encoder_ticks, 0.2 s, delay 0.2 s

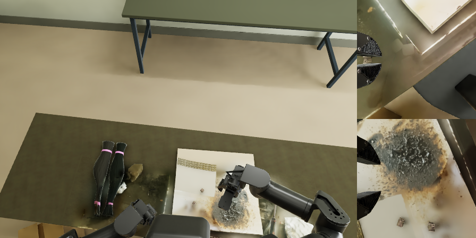R joints -53 -68 79 -121 30 -7 74, 321 -242 137, 0 -1 -100, 47 88 -1, 45. L joints -4 48 -56 -129 -66 20 -87, 205 142 55, 0 0 -100, -72 69 0, 11. Camera 27 4 1374, 50 0 -87, 0 -100 1
1447,1275,2942,672,2388,1973,2894,45,2003,2592,1411,583,1302,2281,1062,11

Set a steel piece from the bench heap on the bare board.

1447,1275,2942,672,2388,1973,2894,46,1929,2474,1353,652,1265,2222,1007,0
